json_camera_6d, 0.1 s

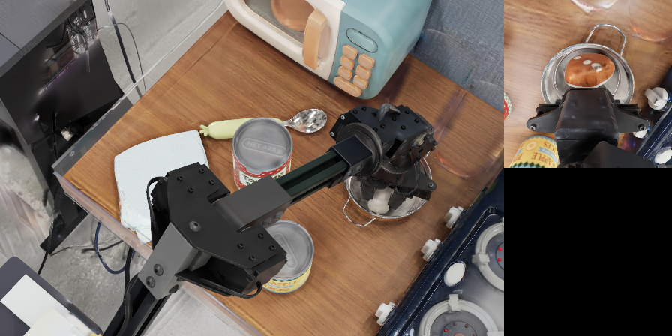R 151 28 905, 2 41 91, 94 31 -16, 17. Camera 852, 0 -42 -91
{"arm": {"position": [0.151, 0.028, 0.905], "rotation": [0.351, -0.855, 0.382, 0.936, 0.312, -0.161], "gripper": 0.017}}

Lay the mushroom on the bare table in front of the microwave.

{"arm": {"position": [0.150, 0.016, 0.883], "rotation": [0.347, -0.854, 0.388, 0.938, 0.311, -0.155], "gripper": 0.005}}
